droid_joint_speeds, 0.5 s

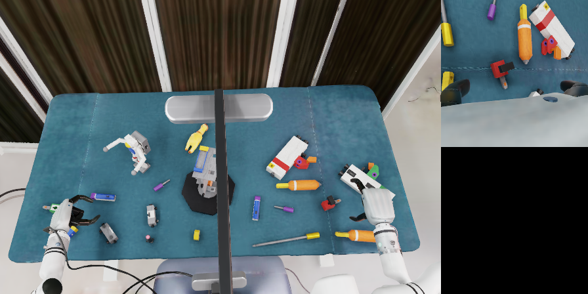R joints 6 -70 4 -83 -83 82 -1, 345 -441 160, 46 42 -78, 88 -7 48, 106, tips -15 67 144, -23 161 147, -24 69 86, -40 74 74, -55 78 62. L joints 14 -79 -55 -99 67 21 2, 371 388 144, 39 -71 -59, 88 48 0, 52, tips -11 88 129, 2 133 152, 10 72 83, 28 75 80, 45 79 71. Camera -43 0 1238, 49 -2 -87, -6 -100 -1

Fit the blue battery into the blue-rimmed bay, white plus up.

[0.00, 0.00, 0.00, 0.00, 0.00, 0.00, 0.00, 0.01, 0.000, 0.000, 0.000, 0.000, 0.000, 0.000, 0.000, 0.000, 0.000, 0.000, 0.000, 0.000, 0.000, 0.000, 0.000, 0.17, -0.09, 0.04, 0.13, -0.02, 0.19, 0.07, 0.54, 0.000, 0.000, 0.000, 0.000, 0.000, 0.000, 0.000, 0.000, 0.000, 0.000, 0.000, 0.000, 0.000, 0.000, 0.000]
